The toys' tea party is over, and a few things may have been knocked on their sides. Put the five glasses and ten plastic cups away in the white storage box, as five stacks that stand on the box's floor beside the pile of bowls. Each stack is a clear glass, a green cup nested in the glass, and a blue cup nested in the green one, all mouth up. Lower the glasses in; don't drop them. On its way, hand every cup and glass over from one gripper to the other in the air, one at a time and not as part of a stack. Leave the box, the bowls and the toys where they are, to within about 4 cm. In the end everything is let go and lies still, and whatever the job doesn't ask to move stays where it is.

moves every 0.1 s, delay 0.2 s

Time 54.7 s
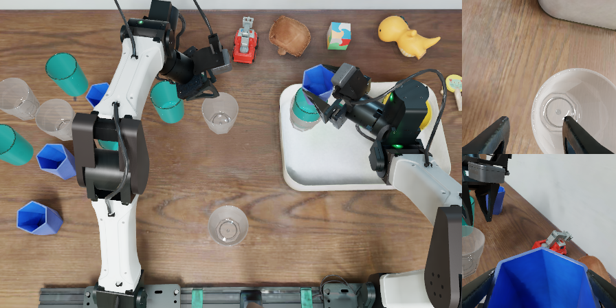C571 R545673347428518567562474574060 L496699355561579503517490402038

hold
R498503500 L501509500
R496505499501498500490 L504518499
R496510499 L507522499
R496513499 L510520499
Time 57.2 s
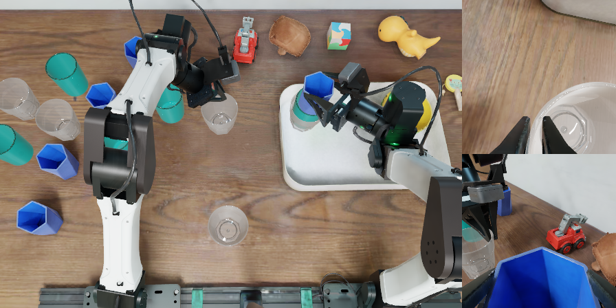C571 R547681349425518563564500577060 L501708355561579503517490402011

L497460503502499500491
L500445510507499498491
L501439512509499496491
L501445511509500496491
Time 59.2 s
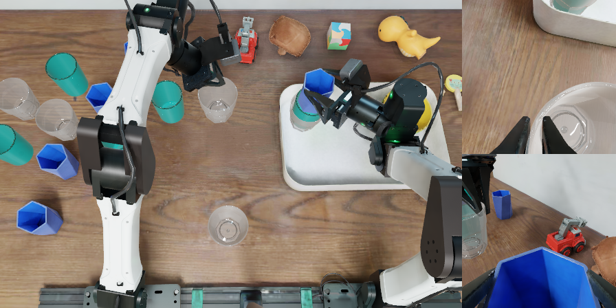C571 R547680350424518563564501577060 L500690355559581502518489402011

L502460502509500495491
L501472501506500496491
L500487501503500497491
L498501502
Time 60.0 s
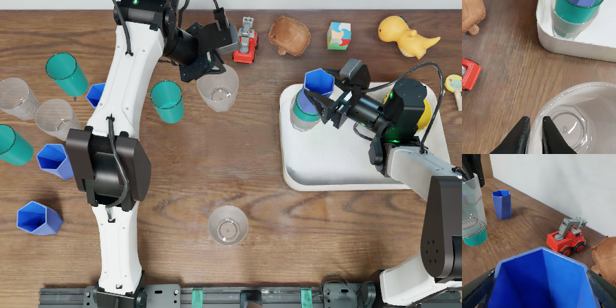C571 R547680350424518563564501577060 L500677355563577509518497402011

L500506499
L500506499
L500506499
L500506499
L500505500
L500504500
L500503500
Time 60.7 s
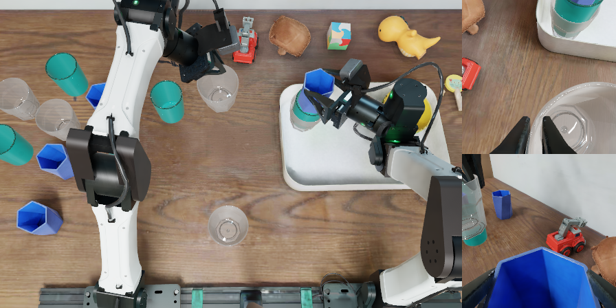C571 R547680350424518563564501577060 L500678355563577508518496402011

L500503500
L500503500
L500503500
L500503500
L500503500
L500503500
L500503500
L500503500
L500503500
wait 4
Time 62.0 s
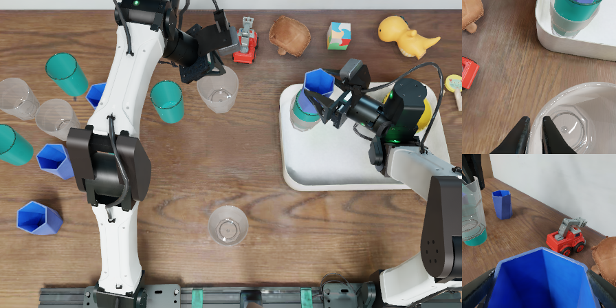C571 R547680350424518563564501577060 L500679355563577508518496402011

hold
R500512500 L505498496500501501491
R499525500 L510496492501501502491
R500533499 L512493489502501502491
R499539495497500500490 L514488486502501503491
R499528494496501500490 L514478484504501502491
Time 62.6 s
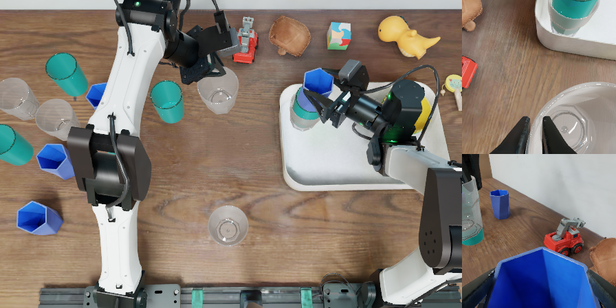C571 R547683351424516563564499577060 L501681355562578507517495402011

R500517494497501500490 L513470485506500502491
R500507495 L512467485507499502491
R499505495 L512467485508499502491
R499507495498501500521 L512469484507499502491
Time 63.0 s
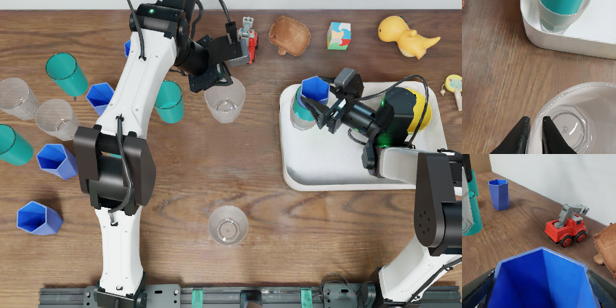C571 R547690351424517563564500577060 L505683351560580504516494401011

R499507495498501500521 L512470484506499502491
R499505496499500500514 L511471485506499502491
R499504497 L511471485507499502491
R505490494 L510471485507499502491
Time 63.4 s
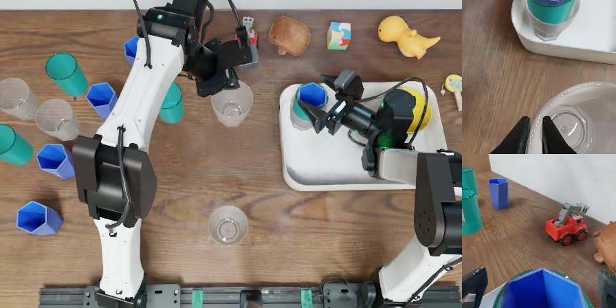C571 R547690350425518563564500577080 L508680347558581506515496401011

R512477489 L510471485506499501491
R512472490 L507473489506499501491
R510455488506498498500 L507474489506499501491
R506453483505496497500 L508474488506499501491
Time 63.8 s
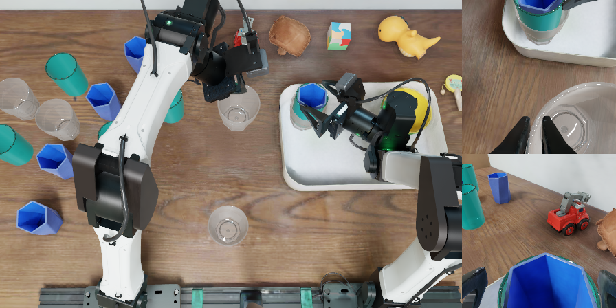C571 R550691348426521563566505575080 L511678343556582507515498401011

R505457486506496497500 L507474489506499501491
R495457482509492494500 L508472488507499501491
R486462477508489491500 L509472487507499501491
R478459473510486488500 L510472485507499501491
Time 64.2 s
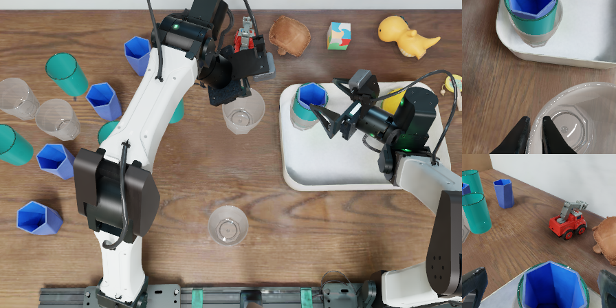C571 R552683344426523563565505575080 L513677341555583507515499401011

R473455473514485486500 L510471485507499501491
R477462481515487489500 L506473489506499500491
R477466481515487488460 L505474489506499501491
R476469478511487486460 L506475488506499501491
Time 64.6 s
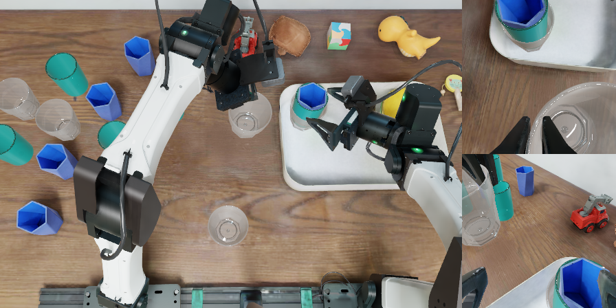C571 R547677334422534553557502582080 L517675338553584509514502401011

R478469481511489488471 L506475488506499501491
R478464482515488488490 L506473487507499500491
R477467478512488487495 L506473487507499501491
R478470479511489488500 L505474489506499501491
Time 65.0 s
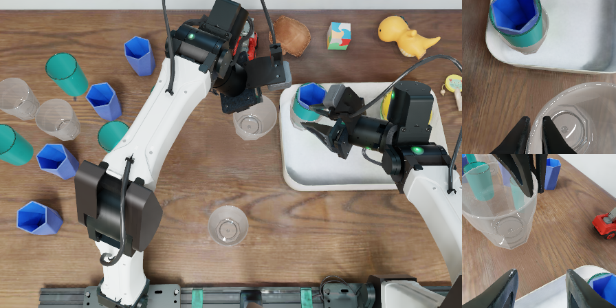C571 R540673326421542544546494588034 L519674336552585509513503401011

R478467480512489488500 L506475489506499500491
R480470480511489488500 L505474489506498500491
R480471480510489489500 L505473488507498500491
R487474488510493493500 L503474490507499500491
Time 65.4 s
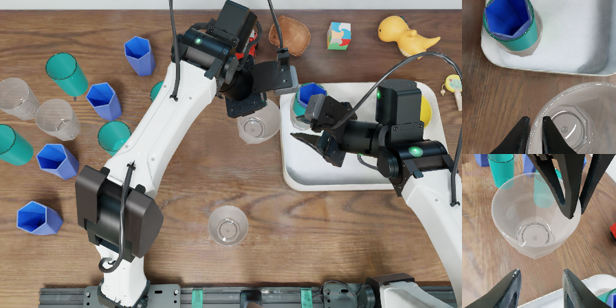C571 R533669318422552535534488593031 L521673333550586510513504401011

R489476490509494494500 L502475491506499500491
R490478488507494495500 L501477493506499500491
R489477488507494496500 L501477493506499500491
R490477489508494497500 L502476492506499499491
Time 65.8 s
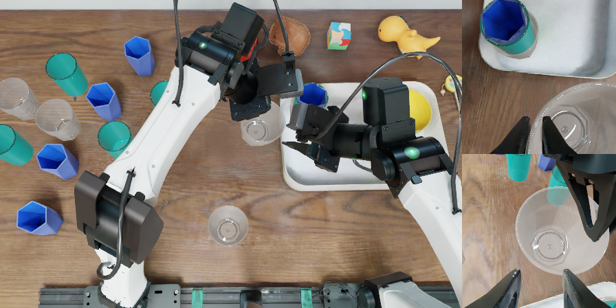C571 R529666313425559530525483595031 L522671332549586511513506401011

R491477490507495498500 L501475493506499499491
R492478491506496498500 L501475492506499499491
R492478491506496498500 L500476493506499499491
R492478491506496498500 L500476493506499499491
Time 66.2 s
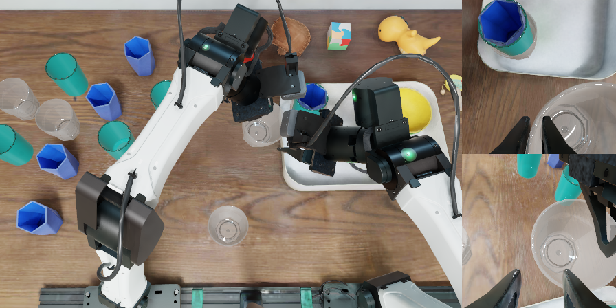C571 R526665310427563528520480596031 L523671331549587512512506401011

R492479491506496499500 L500476493506499499491
R494480493506497500500 L500477493505499499491
R496481495505497501500 L500477493505499499491
R497481496505498502500 L499477494505499499491
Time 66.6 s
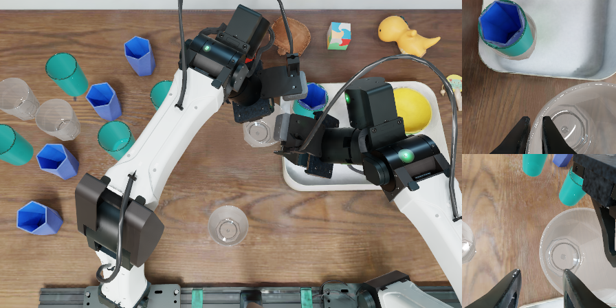C571 R525664308429565526516479596031 L524671330548587512512507401011

R497481496505498502500 L499477494505499499491
R497482496505498502500 L499477495506499499491
R497482496505498503500 L499477495506499499491
R497484496504498502500 L499479496505499498491
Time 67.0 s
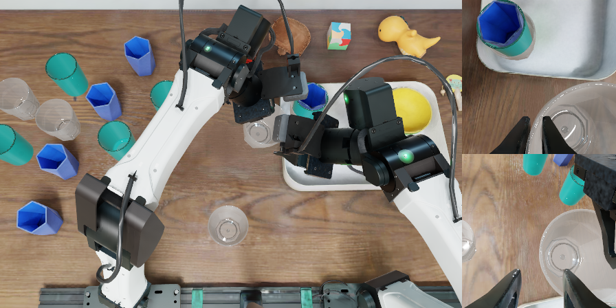C571 R525663308429566527516478596031 L524670330548587512512507401011

R498490497502498502500 L499486498503499499491
R498496498 L500495500
R499500498
L502500502
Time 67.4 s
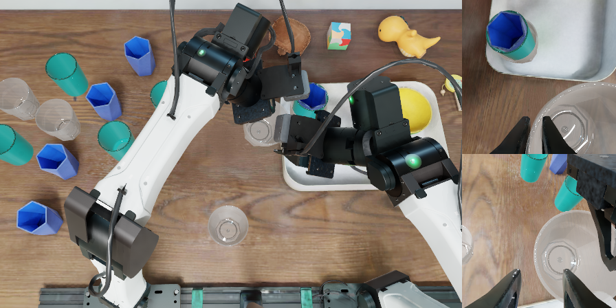C571 R524659308428563529515474595031 L523665328549586516513511401011

L501499502
L501500502
L501500502
L501501501
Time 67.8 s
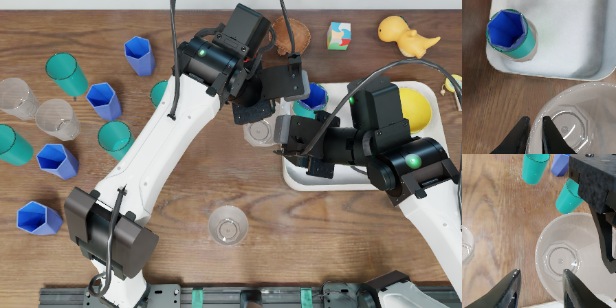C571 R524659307427563528514474596031 L523665329549586517514511402011

L501502501
L501503501
L501503500
L500503500
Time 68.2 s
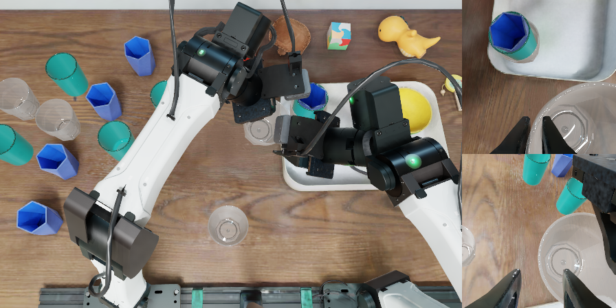C571 R524659307427563527514474596031 L523664329549585517514512402011

R493507504500500501500 L500503500
R485514507501500503500 L500503500
R482519507 L500503500
R483526504495501500500 L500503500
R484526506494502499500 L500503500
R485526508495503498500 L500503500
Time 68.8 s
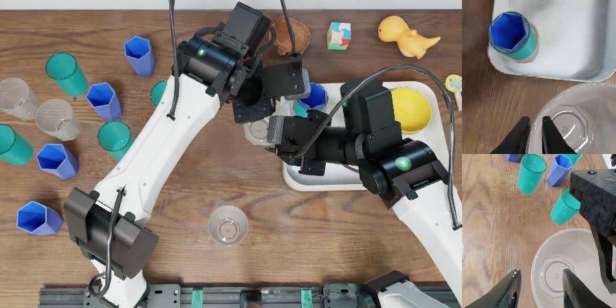C571 R519659309424558529513469594031 L523664329549585517514512402011

R491523506495503498500 L500503500
R496518504495504498500 L500503500
R499515503496503498500 L500503500
R499513503496503498500 L500503500
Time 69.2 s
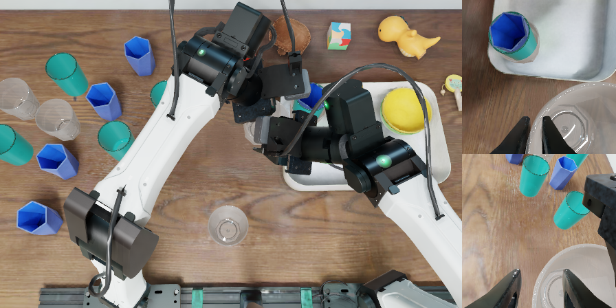C571 R515663310423558528512471595031 L523664329549585517514512402011

R500513503496503498500 L500502500
R500513503497503498500
R500511503497502498500
R500507502
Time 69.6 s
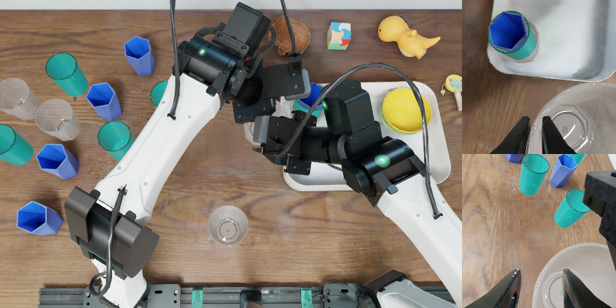C571 R515664310424559528514472595031 L523664329549586517514512402011

R500503501
hold
R500499499500500500469
R500499500500500500469
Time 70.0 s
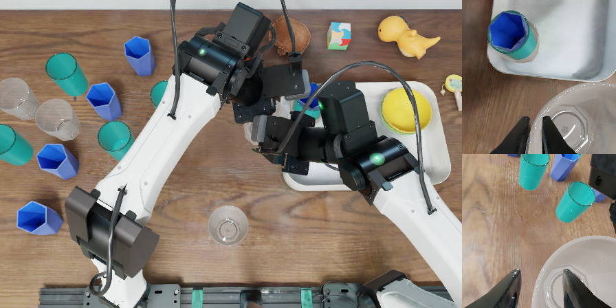C571 R515666311425560528515474595031 L523664329549586517514512402011

R500500499499500500489
R501499501500500501490
R501499501500500501491
R501499500500500501491
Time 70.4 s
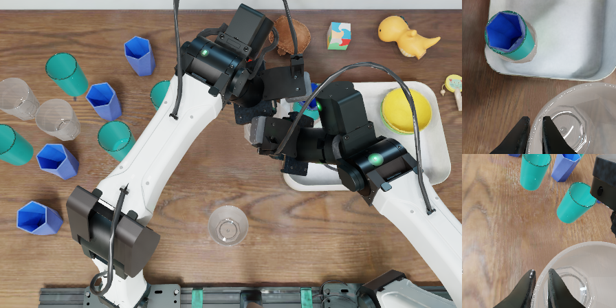C571 R515667311425561528514474595011 L524665328549586516512512401011

L500498500500499499517
L499498501500498499517
L499498501500499499513
R499496500 L496500500
R499496500 L486489500500499501500
R499496500 L477477500
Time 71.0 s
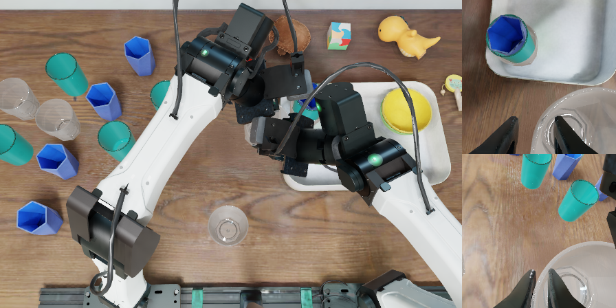C571 R515667310426561527515475596011 L525664329550585516514511402026

R512497508500501500491 L471479506501497501500
R526497515498504499491 L473485514504497500500
R536497522498506498491 L471498513502498501500
R529493521501504498491 L471500513503498504500
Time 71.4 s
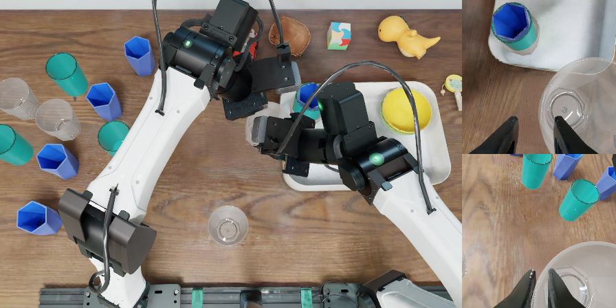C571 R517668311426561526515477596011 L519661329550586514518506402026

R526488522503502499491 L470506513502498504500
R528488521502501499491 L470511513501498504500
R534490525501503499491 L465516515500497504500
R526490521503501499491 L471515512500499504500
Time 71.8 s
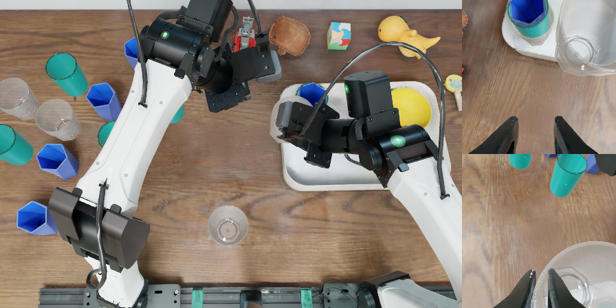C571 R528670316430566528523484596011 L510661334549586517524506403026

R526490520503501499491 L473517512499499503512
R528490520502501499491 L472520514498499503512
R534491524501503499491 L466525517497498503507
R526492520 L474524513497499503500
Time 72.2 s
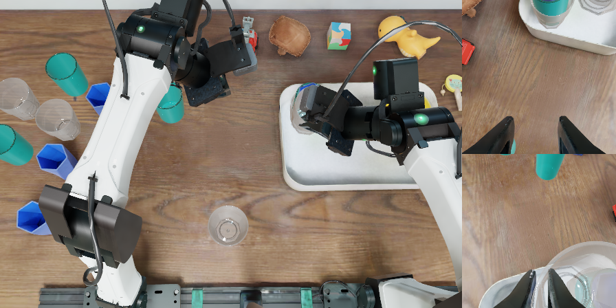C571 R539670322433568530529487595011 L500664338546586520530506405034

R526492519502501499491 L475526513497500503500
R529491520501501499491 L474526514497499503500
R535492524501502498491 L467528517496498503500
R527493520502501498491 L474525513496499503500
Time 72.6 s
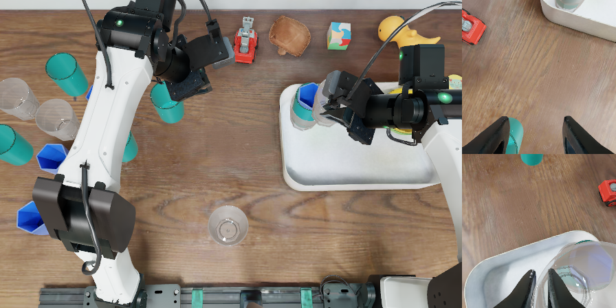C571 R550670328436570531534491593011 L491668343544587521536504407038

R526496518502501498491 L474524514497499503500
R528498518501501498491 L472522515498499503500
R534500522500503498491 L465523519498498503500
R524500516 L474518516499499503500
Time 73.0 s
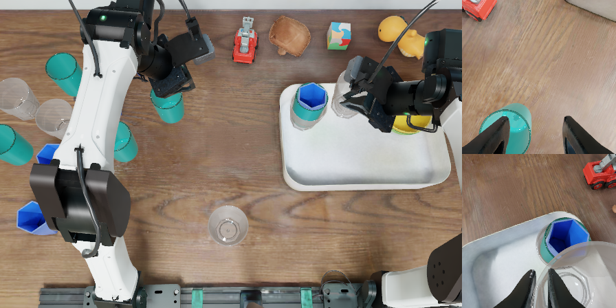C571 R560670333438572531539493592011 L482675347542589519541500409038

R516509512 L475517516499500503500
R511517508502499498491 L473516518499499503500
R512526508 L466520520498498503500
R509537503 L467525517497498503500
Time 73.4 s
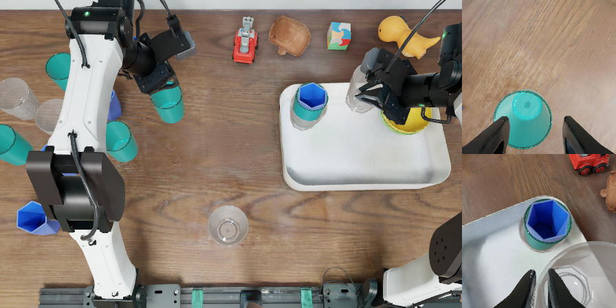C571 R567672337440573532542495591011 L474679351541589519546498411038

R505540500 L475525514498499503500
R502536498 L482521511499501503500
R502526498 L487515510500502503500
R502521498 L492513508501502503500
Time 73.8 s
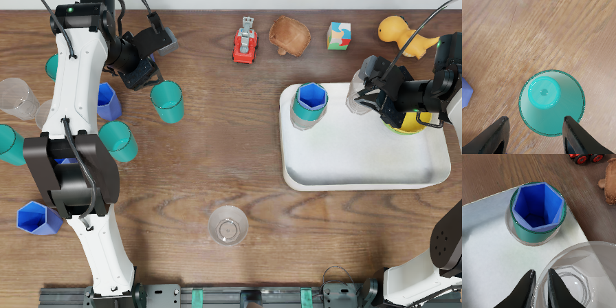C571 R569682340441573534542492590011 L464686357539590518551495414038

R502519499 L496513506501503503500
R501518499 L498514504500503503500
R501517498 L499517501499503503500
R501515498 L500519500498503503500
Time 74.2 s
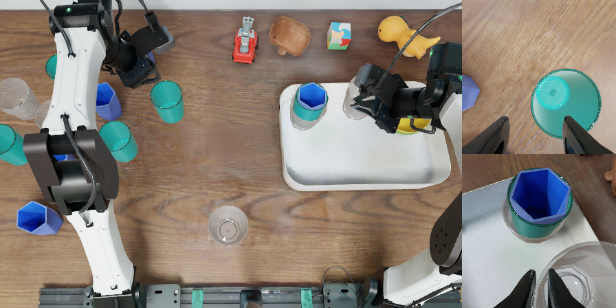C571 R569688340441573534542492590011 L462688359539590520552496415038

R501514498 L500521498497503503500
R502514499 L500520498497503503500
R501514499 L500520498497503503500
R501512499 L500519498497503503500
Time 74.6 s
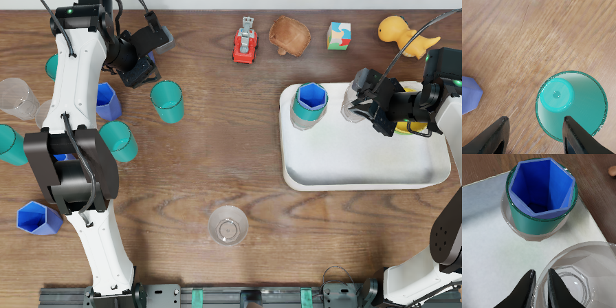C571 R569691339441573534542492590011 L462689360539590521552498415038

R501509498 L500518497497503503500
R501506498 L500517497497503503500
R501505499 L500516497497503503500
R501505499 L500515498497503503500
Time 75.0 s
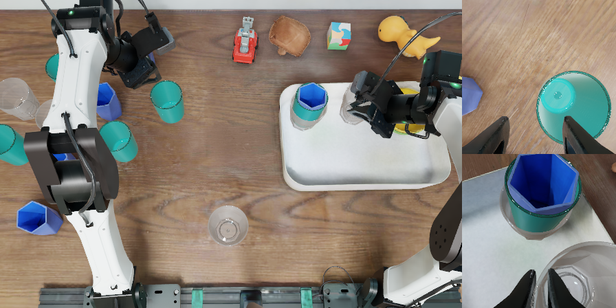C571 R569693339441573533542493590011 L462690360539590521552498415038

R501505499 L500515498497503503500
R502504499 L500513498497503503500
R502503500 L501508498498502502500
R501502500 L501503498
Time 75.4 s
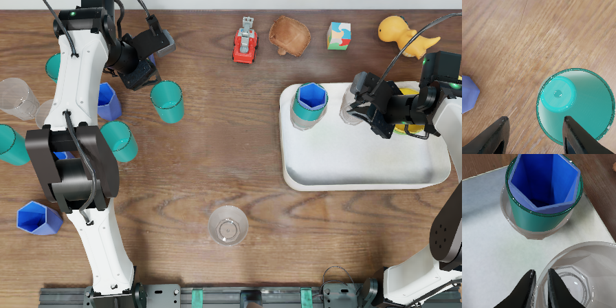C571 R569694339441574533542493591011 L462692360538591519552497414038

L501500498
hold
hold
hold
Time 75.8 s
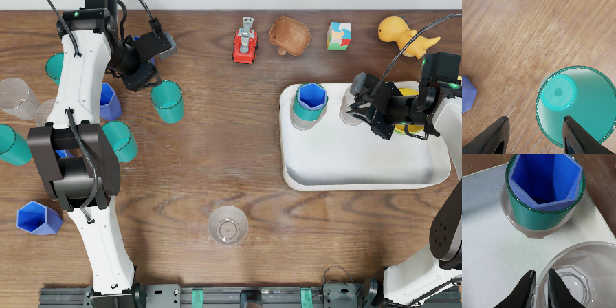C571 R569695339441574532541493591011 L462694360537591518550497414038

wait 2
R501513501500501501491 L502509500
R501526502 L504518500
R500534499498501502491 L506522502
R498535497496501503491 L506519503
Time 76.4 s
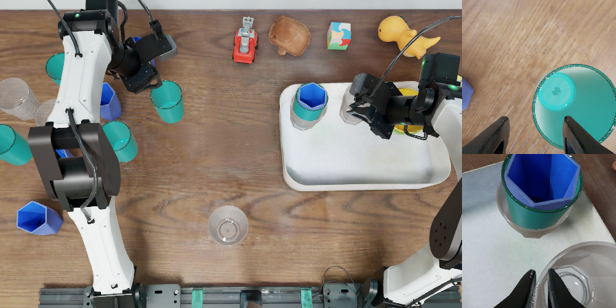C571 R570696340441573534541491591011 L462696359537591517550496413038

R498521497497501503491 L506516504
R498507499 L506516505
R498499500 L504512504
R498498500 L502508503
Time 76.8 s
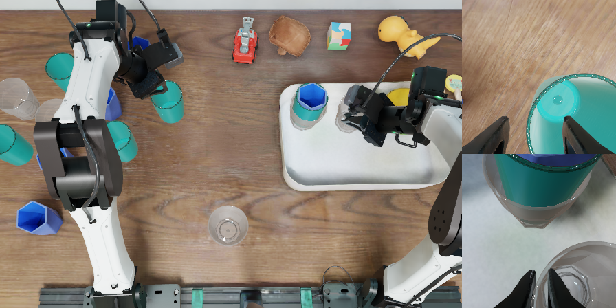C571 R570707339441574533542493591011 L464702360537591517548497413038

R498498500 L500504502
R498498500 L499502503
R498498500 L499502501
R499498500
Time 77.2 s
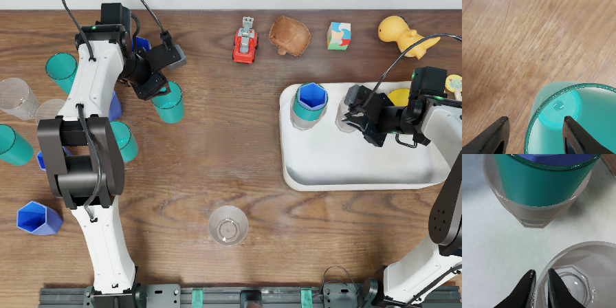C571 R570707339441574533542493591011 L465704360537591517549497413038

R499499500500500501515
R499500500500500500515
R500500500500500500512 L499500501500500500463
L499500500501500500463
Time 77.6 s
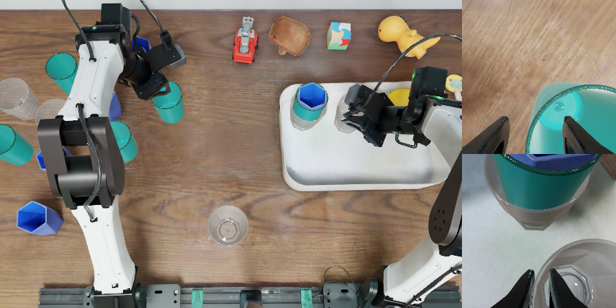C571 R570707339440573533542494590013 L465705360537591518550496413038

R507489496 L499499501501500500485
R513475493 L500499500500500500494
R514473496 L500499500500500500494
R514459502507499497500 L500499500501501500494
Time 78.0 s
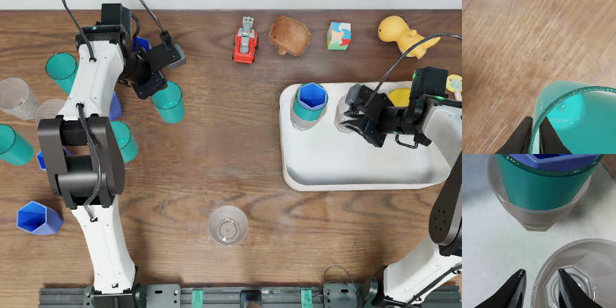C571 R570706338439573531543498590024 L465705360537591518550497414007

R513452500507498497500
R513448500508498497500
R510460504509497496500 L499486500
R505475504508497497500 L498474501
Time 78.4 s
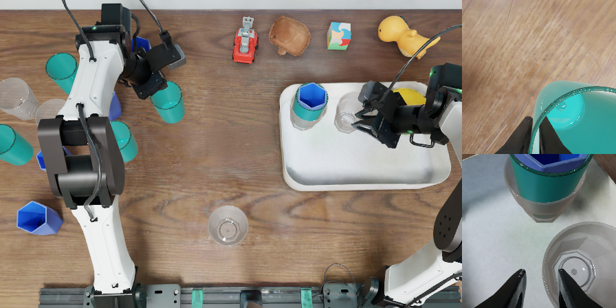C571 R574698335439573530545501589024 L465705360536591518550497414007

R501486502506497497500 L498459503503500500494
R501489501504498497500 L497447509507500500494
R501489501504498498500 L497445509508500499494
R501489501504498498500 L497454509508500499494
